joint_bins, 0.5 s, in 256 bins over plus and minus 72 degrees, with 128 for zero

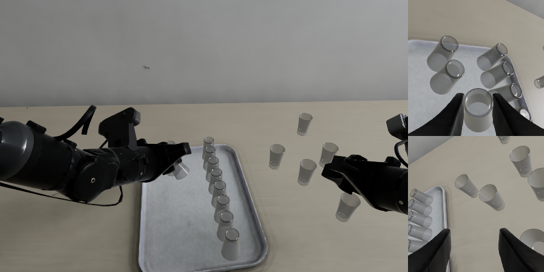R joints -3 83 -18 -44 -27 65, 317 -242 124, 76 30 -58, -5 -86 -51, 45. L joints -34 110 -49 -4 -21 -35, 399 53 90, 70 -41 -58, -11 -87 49, 25. Camera 6 -21 462, 78 1 -63, 0 -100 -2

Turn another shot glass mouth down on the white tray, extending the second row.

131 130 131 164 132 72 116 124 132 123 89 131 189 55
